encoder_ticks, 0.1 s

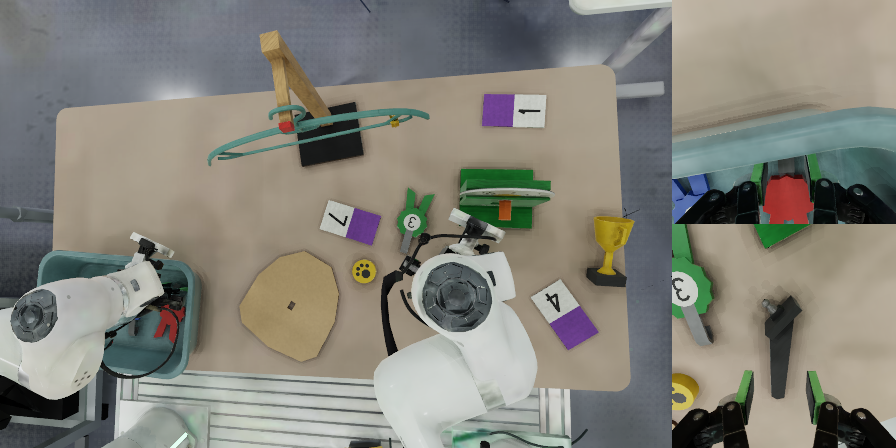R joints 35 -13 -14 -143 -3 130 55, 411 -246 66, -1 0 -100, -49 -87 1, 51. L joints -28 -17 13 -157 6 142 -5, 372 300 19, 2 0 -100, -23 -97 -1, 36. Camera 467 -210 860, 5 19 -98, 1 -98 -19
2447,1903,1890,418,2010,3526,2669,51,1727,1850,2199,260,2121,3662,1993,36

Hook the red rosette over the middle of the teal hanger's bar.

2452,1894,1896,416,2016,3531,2661,81,1728,1847,2198,257,2124,3667,1991,0
